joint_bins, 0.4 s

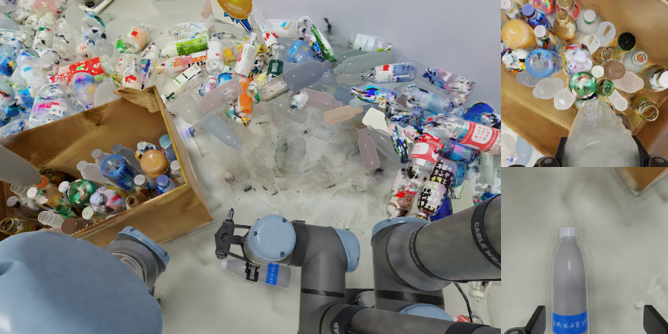R joints -6 -93 -154 -17 90 5, 165 -19 170, 2 10 -99, 98 -20 0, 87. L joints -35 -72 -111 -91 88 -188, 313 505 479, 0 -7 -100, -89 46 -3, 59. Camera 87 -17 961, 38 1 -93, 1 -100 0

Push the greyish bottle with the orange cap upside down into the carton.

131 101 128 152 130 131 255 129 125 115 144 129 129 58
